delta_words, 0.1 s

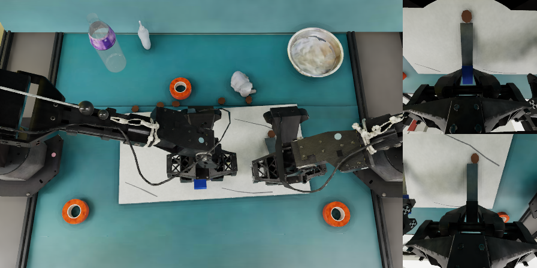R 181 724 121, 4 100 0, 99 -4 10, 25. L -10 736 121, -4 99 -10, 100 4 4, 27. Camera 792, -1 96 29, 100 1 0

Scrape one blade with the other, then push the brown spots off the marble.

R right 4 down 5 away 41 tipright 1 close 25 L left 2 up 5 away 38 tipright 1 close 27
